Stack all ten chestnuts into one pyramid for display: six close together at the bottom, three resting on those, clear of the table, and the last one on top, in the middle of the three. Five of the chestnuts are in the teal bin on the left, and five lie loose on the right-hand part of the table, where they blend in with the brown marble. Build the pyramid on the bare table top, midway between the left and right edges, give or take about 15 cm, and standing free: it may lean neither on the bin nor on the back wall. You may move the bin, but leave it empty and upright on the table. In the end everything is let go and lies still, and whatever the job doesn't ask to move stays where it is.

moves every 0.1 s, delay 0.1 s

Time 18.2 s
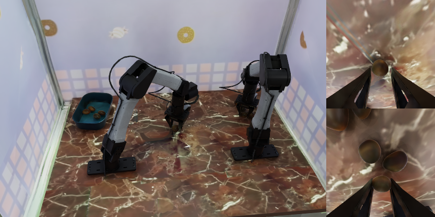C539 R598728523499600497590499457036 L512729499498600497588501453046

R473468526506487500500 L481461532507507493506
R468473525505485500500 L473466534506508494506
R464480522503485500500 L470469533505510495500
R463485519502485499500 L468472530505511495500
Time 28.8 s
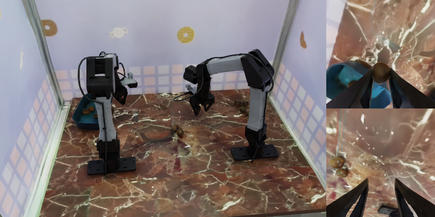C539 R545719515500600500585500552056 L448712524517598511556500417035

R537490511500501502500 L541494485503497497500
R537491510500501502500 L541494483503497497500
R538492508500501502500 L541495481502497498500
R538492507500501501500 L540495481502497498500
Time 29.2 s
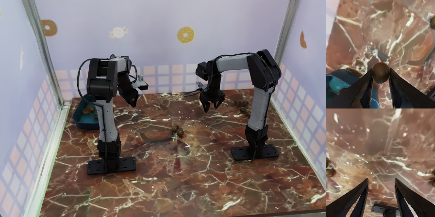C539 R557719520500600499589500546056 L462713519519597512556499417035

R538493506500501501500 L538497480502497498500
R537493505500501502500 L536497479502496498500
R539494505500501501500 L535498477502496498500
R538494504501500501500 L534498477502496499500
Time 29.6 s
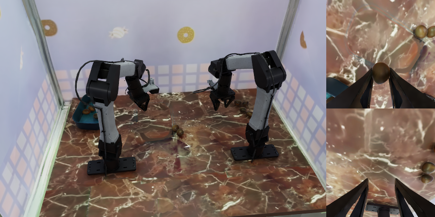C539 R570719523501600498592500540056 L475714513522597513556498417035

R538495504501500501500 L533499476502496499500
R538495505501500501500 L532500477503496499500
R538496506501500501500 L532501477503496499500
R538497505501500501500 L531501476503496499500
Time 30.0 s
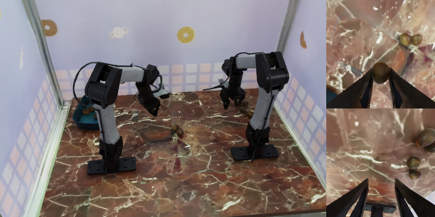C539 R583719525500600497594501535056 L488716505523596513556498417035

R538498503501500501500 L530501476503495498500
R538499504501500501500 L528501476503495498500
R535500503501500501500 L526501477503495499500
R531502503501500501500 L522502479503496499500
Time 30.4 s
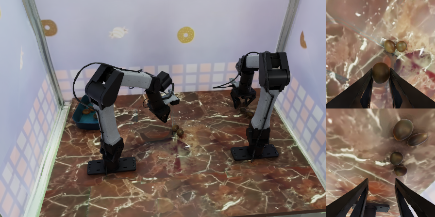C539 R596720527500600497596501529056 L499719497525596514557497418035

R524503501 L516501483503496499500
R520505500500499500500 L511502487503496499500
R517506500 L509503490503497499500
R515506499500500501500 L507502491503497500500
